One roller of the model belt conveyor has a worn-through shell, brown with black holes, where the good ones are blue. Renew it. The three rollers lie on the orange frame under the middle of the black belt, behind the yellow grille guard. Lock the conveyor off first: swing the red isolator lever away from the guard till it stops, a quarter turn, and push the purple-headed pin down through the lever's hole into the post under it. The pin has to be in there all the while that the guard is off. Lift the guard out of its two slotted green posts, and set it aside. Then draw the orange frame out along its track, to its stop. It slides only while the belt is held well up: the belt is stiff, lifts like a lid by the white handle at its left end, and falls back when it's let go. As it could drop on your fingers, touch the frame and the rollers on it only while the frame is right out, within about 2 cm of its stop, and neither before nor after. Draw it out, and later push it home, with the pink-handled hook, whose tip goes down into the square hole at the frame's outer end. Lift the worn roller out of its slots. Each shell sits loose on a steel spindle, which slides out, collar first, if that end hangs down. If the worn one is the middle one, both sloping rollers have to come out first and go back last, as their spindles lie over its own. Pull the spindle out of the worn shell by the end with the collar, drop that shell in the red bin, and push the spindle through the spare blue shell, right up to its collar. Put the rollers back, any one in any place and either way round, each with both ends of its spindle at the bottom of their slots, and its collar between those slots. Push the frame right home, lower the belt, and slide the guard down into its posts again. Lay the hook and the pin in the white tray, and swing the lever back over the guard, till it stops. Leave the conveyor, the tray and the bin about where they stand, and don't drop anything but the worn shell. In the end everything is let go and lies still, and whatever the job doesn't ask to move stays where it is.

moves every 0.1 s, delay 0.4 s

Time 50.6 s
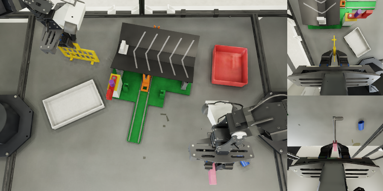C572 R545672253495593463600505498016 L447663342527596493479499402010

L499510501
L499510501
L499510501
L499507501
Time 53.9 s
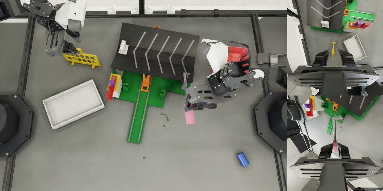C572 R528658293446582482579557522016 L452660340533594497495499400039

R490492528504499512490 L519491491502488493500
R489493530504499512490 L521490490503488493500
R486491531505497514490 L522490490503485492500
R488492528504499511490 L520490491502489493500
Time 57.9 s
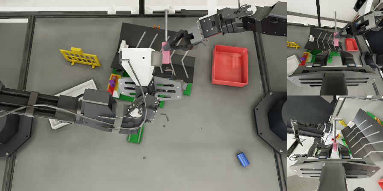C572 R514643331410542487532581549016 L512644314532560573594471483039

L502490503
L502490503
L502490503
L501491503
L501491503
L501492503
L501492503
L501492503
L501492503
L501493503
L500493503
L500494502
L500495501
L500495501
L500495501
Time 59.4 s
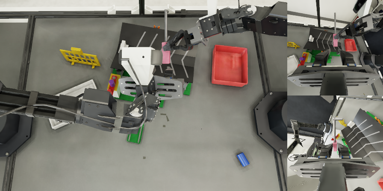C572 R514643330410542487531581549016 L512643315532560573594470483039

L500495501
L500495501
L500495501
L500495501
L500495501
L500495500
L500496500
L500497499
L500497499
L500497499
L500497499
L500498499
L500498499
L500498500
L500498499
L500498499
L500498499
L501498503
L502499506
L504501512
L506504514499499500500
L506505514
L505509511
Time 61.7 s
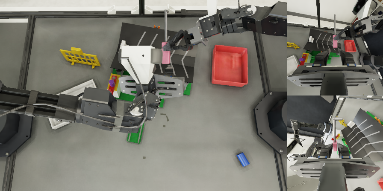C572 R514643330410542487531581549016 L512642315532559574594469483039

L505511508
L504512506
L504512507
L504511506
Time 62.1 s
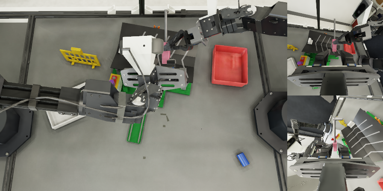C572 R514643330410542487531581549016 L514641320533559574593467485039

L504512507
L503511505
L502509502
L501507501
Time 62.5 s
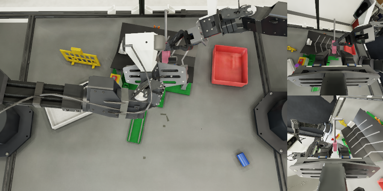C572 R514643330410542487531581549016 L515642322533559574593467485039

L501507500
L501507500
L501507500499501502460
L501507500499501502460
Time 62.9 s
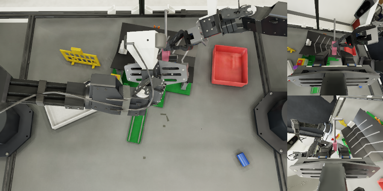C572 R514643330410542487531581549016 L515644324532559574593467485039

L501506500500500501475
L501506500500500501481
L501506500500500501481
L501506500500500501481
L501506500
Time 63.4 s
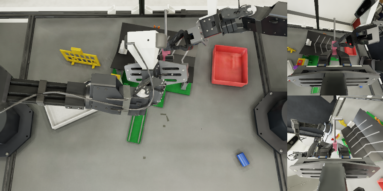C572 R514643330410542487532581549016 L515644324532560573593468485020

L501506500
L501506500
L501506500
L501505500
L501504500
L501504500
L501504500
L500504500
L500504500
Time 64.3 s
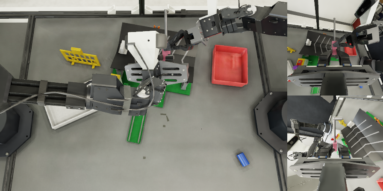C572 R514644331410543487532581549016 L515644324532559574594468485020

L500504500
L500504500
L500504500
L500504500
L500504500
L500504500
L500504500
L500504500
L500504500
L500504500
L500504500
L500504500
L501504499
L500504500
L500504500
R500499500500500500521 L500504500
R500499500500500500521 L500504500
R500500499500499500517 L501504499
R502502502
R502502502
R502502503
R502502503
R502502503
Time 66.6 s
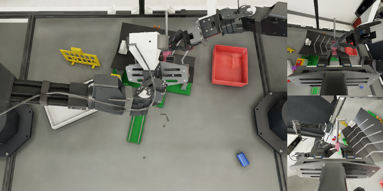C572 R513643330410541487531582547036 L516646324532560574594468485020

R502502503
R502502503
R502502503
R506500504
R510498504
R521491506 L497502495498501501490
R531486507 L494505490496501503490
R522492509505499496516 L488511479492502506490
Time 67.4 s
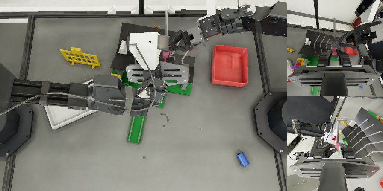C572 R513643329410542486531582548036 L516646324532560573594468485020

R508502510508495492516 L484513471490503507490
R499506508508495493509 L486508471491503505490
R490509509508494492500 L486507469491503506490
R483513509510493491500 L484510467489503507490
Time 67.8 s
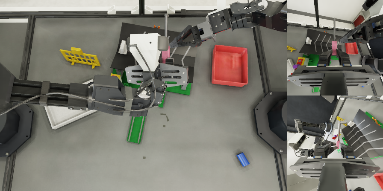C572 R519640331411543486531581549039 L515648323530563571595471485020

R481513507510492491500 L484509469489502506490
R479513507510492491500 L483511467489503507490
R478514510511492490500 L482512466489503508490
R480513509510493491500 L484511467489503507490
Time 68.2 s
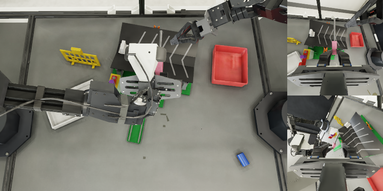C572 R519641334416552485535573559051 L510654314526574563597479485020

R480512509510493491500 L483511467489503507490
R479513510511492490500 L482512465488503507490
R480511509510492491500 L483511468489502507490
R479512509511492491500 L483514468489502507490
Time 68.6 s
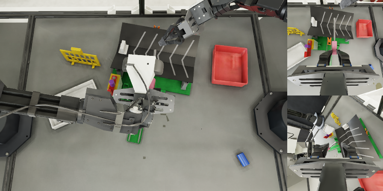C572 R512646337424563484536561570051 L505660303519583552598487484020

R476513510512491490500 L483519469489503507490
R480510509510493492500 L486516474491502505490
R478511509511492491500 L492519486495501503490
R475512512513491489500 L497525497
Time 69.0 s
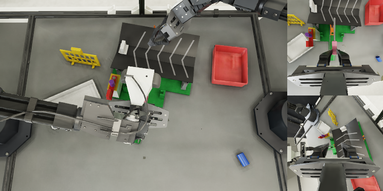C572 R505650340433573485535549580051 L499665293512591540598495483020

R471515513515489487500 L499529504
R469514512516488487500 L500528507
R471514512515489488500 L499518506
R474511511513491490500 L498509504
